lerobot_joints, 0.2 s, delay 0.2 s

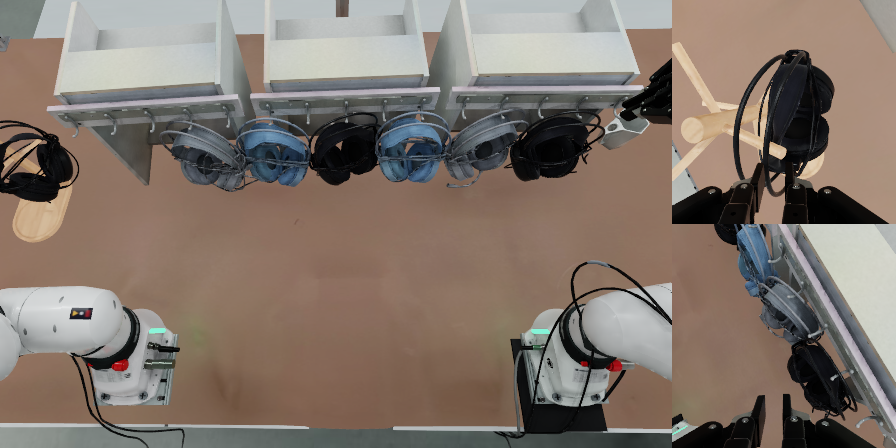R joints 7 -50 -7 -135 11 95 -62, 324 -471 485, 16 28 -95, 90 -43 3, 18. L joints 1 -26 32 -142 23 129 46, 376 812 294, 12 15 -98, -45 -87 -19, 21. Camera -92 16 1048, 36 1 -93, 0 -100 -1
{"right_j1.pos": 7.3, "right_j2.pos": -49.7, "right_j3.pos": -6.8, "right_j4.pos": -134.5, "right_j5.pos": 10.8, "right_j6.pos": 95.0, "right_j7.pos": -61.9, "right_grip.pos": 21, "left_j1.pos": 1.0, "left_j2.pos": -26.4, "left_j3.pos": 32.2, "left_j4.pos": -142.1, "left_j5.pos": 23.0, "left_j6.pos": 129.2, "left_j7.pos": 46.4, "left_grip.pos": 24}

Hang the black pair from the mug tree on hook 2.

{"right_j1.pos": 7.3, "right_j2.pos": -49.7, "right_j3.pos": -6.8, "right_j4.pos": -134.5, "right_j5.pos": 10.8, "right_j6.pos": 95.0, "right_j7.pos": -61.9, "right_grip.pos": 20, "left_j1.pos": 1.0, "left_j2.pos": -23.2, "left_j3.pos": 33.1, "left_j4.pos": -142.3, "left_j5.pos": 23.9, "left_j6.pos": 132.5, "left_j7.pos": 46.7, "left_grip.pos": 24}
